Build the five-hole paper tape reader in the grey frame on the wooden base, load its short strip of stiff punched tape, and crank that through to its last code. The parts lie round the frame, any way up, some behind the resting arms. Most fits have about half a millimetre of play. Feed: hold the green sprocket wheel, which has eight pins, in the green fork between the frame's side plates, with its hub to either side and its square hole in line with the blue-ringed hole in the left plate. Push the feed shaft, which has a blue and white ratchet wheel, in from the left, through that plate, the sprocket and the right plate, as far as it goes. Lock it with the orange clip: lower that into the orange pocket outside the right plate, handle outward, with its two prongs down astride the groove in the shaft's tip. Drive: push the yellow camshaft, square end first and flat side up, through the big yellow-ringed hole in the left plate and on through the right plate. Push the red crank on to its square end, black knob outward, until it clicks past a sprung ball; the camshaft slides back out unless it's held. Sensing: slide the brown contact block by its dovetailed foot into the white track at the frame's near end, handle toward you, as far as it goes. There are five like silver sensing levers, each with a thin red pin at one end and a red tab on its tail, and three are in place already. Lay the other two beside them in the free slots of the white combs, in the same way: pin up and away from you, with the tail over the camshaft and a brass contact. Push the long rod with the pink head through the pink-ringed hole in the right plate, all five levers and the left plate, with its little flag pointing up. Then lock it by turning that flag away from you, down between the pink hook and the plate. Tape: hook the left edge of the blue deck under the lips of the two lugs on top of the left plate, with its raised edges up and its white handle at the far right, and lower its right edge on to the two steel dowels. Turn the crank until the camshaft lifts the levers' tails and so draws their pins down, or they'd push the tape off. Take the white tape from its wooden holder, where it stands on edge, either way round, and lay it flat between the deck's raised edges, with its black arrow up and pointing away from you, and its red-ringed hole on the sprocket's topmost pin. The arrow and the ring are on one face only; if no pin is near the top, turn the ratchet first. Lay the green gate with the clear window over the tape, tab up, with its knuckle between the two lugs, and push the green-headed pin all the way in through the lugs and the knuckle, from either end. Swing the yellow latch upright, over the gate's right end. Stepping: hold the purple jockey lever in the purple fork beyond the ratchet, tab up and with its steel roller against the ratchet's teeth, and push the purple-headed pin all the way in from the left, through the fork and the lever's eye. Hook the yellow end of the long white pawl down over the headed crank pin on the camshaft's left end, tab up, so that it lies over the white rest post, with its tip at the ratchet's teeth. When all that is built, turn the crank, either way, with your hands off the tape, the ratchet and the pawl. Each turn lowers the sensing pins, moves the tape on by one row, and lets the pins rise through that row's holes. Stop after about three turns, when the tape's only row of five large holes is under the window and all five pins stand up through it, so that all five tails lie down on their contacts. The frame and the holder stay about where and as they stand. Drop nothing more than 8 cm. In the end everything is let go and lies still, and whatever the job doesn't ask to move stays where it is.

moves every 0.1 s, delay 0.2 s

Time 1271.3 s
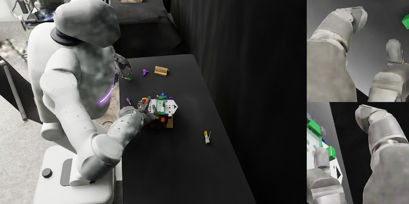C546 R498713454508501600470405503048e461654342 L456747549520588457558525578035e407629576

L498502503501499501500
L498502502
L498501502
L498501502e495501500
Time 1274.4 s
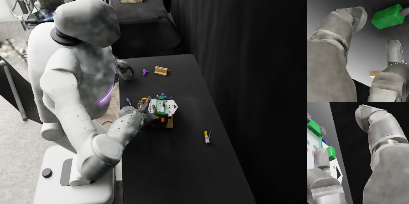C546 R498713454508501600470405503048e461654342 L460757553533592480551501586035e405645574

L499504499
L501503500500499500500
L502503500
L501503500501500499500
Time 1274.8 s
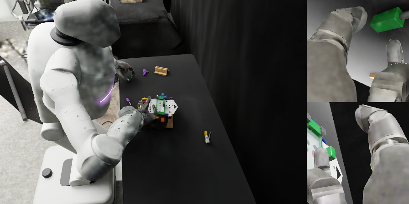C546 R498713454508501600470405503048e461654342 L461758553534592481550499587035e405646574

L501503500
L500504499
L501502499
hold
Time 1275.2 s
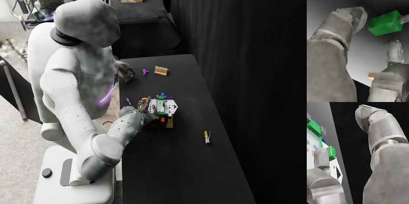C546 R498713454508501600470405503048e461654342 L461760553535592482550498587035e404648574

hold
hold
L501500500500499500484
L500500500500499500484
L500499500500500500494
